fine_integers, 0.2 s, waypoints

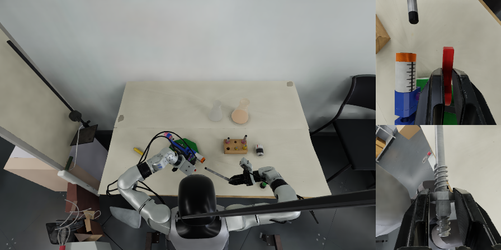R 176 -165 123, -2 91 -42, 68 -30 -67, 23. L 244 18 134, -4 -54 -84, -71 60 -36, 9. Camera -96 17 1053, 53 1 -85, -3 -100 -3
17621,-16545,12265,-18890,-7526,-4581,2271,24416,1826,13433,10680,-25840,7376,914

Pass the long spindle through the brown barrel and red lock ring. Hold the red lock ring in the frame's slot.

17473,-16689,11663,-19137,-5137,-3627,0,25114,2302,14707,12246,-23709,8971,0
